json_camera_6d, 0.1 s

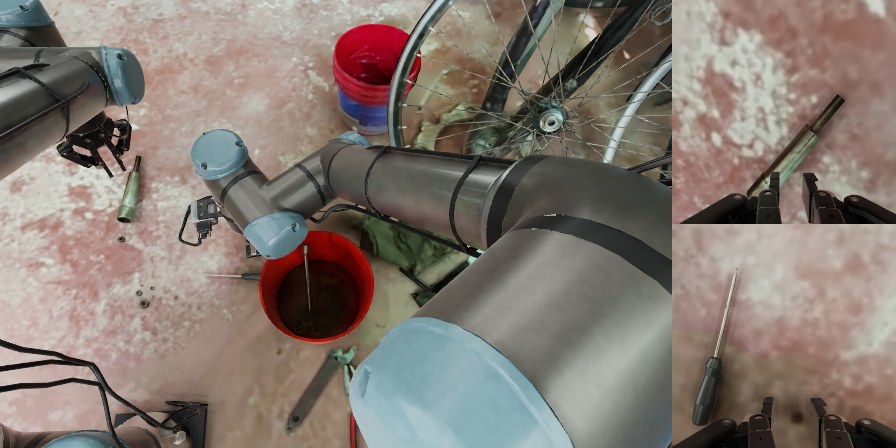R -162 36 799, 0 43 90, -17 -89 42, 34. L -462 -118 786, -1 60 80, 77 -51 39, 23. Camera 765, 2 -42 -91
{"right": {"position": [-0.162, 0.036, 0.799], "rotation": [-0.985, 0.156, -0.071, -0.171, -0.889, 0.424], "gripper": 0.034}, "left": {"position": [-0.462, -0.118, 0.786], "rotation": [-0.637, -0.622, 0.456, 0.771, -0.506, 0.387], "gripper": 0.023}}

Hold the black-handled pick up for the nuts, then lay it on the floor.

{"right": {"position": [-0.169, 0.075, 0.747], "rotation": [-0.983, 0.087, 0.160, -0.008, -0.898, 0.440], "gripper": 0.034}, "left": {"position": [-0.462, -0.118, 0.786], "rotation": [-0.637, -0.622, 0.456, 0.771, -0.506, 0.387], "gripper": 0.023}}
